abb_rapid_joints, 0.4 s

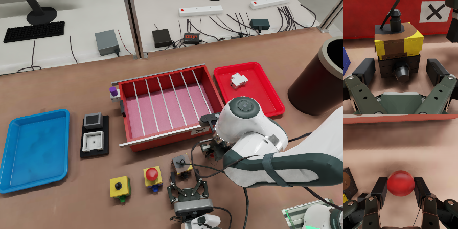R joints -103 -11 148 -147 14 157 33, 331 -222 44, 1 1 -100, 0 -100 -1, 46. L joints -90 54 5 -99 88 112 -153, 291 -88 17, 96 -9 -26, -9 -100 0, 83. Camera 143 -7 790, 47 -10 -88, -22 -98 -1
T_ROB_R: MoveAbsJ [-103.4,-11.0,147.6,-147.4,13.7,156.7,32.6], vmax, fine, tool0;
T_ROB_R: g_MoveTo 46.3;
T_ROB_L: MoveAbsJ [-89.5,54.1,5.4,-99.0,88.4,111.6,-152.7], vmax, fine, tool0;
T_ROB_L: g_MoveTo 82.6;

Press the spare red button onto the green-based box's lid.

T_ROB_R: MoveAbsJ [-101.1,-2.3,143.4,-140.7,1.3,142.1,43.6], vmax, fine, tool0;
T_ROB_R: g_MoveTo 6.2;
